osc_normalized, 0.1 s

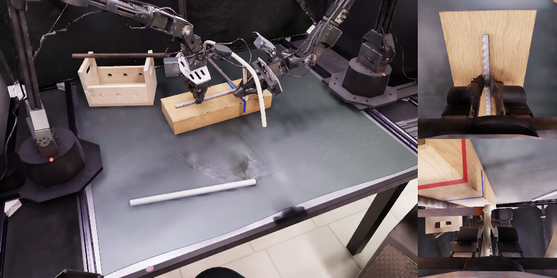R 40 -34 90, 10 92 -38, -99 14 7, 1. L 92 67 63, 0 -14 -99, 100 2 0, 9. Camera -619 305 596, 68 -26 -68, -36 -93 -1

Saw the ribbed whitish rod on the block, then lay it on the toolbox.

[-0.111, 0.005, 0.010, 0.006, 0.007, -0.017, 1.00, 0.000, 0.000, 0.000, 0.000, 0.000, 0.000, 1.00]
